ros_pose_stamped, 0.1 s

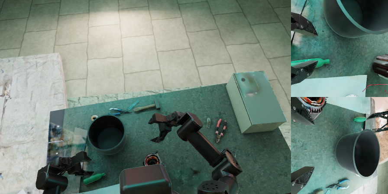R 436 -49 136, -3 66 -75, 100 4 -1, 103. L 277 312 82, 9 -45 -89, -97 -24 2, 67. Camera 7 -22 1348, 49 -2 -87, -8 -100 -2
right_pose: {position: {x: 0.4364, y: -0.0494, z: 0.1364}, orientation: {x: -0.648, y: -0.673, z: -0.244, w: 0.259}}
right_gripper: {position: 0.1030}
left_pose: {position: {x: 0.2774, y: 0.3124, z: 0.0823}, orientation: {x: 0.767, y: -0.598, z: 0.178, w: 0.153}}
left_gripper: {position: 0.0675}

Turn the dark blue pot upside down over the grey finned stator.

right_pose: {position: {x: 0.4581, y: 0.0071, z: 0.1058}, orientation: {x: -0.630, y: -0.683, z: -0.247, w: 0.276}}
left_pose: {position: {x: 0.3532, y: 0.3337, z: 0.0817}, orientation: {x: 0.739, y: -0.605, z: 0.227, w: 0.191}}
left_gripper: {position: 0.0844}
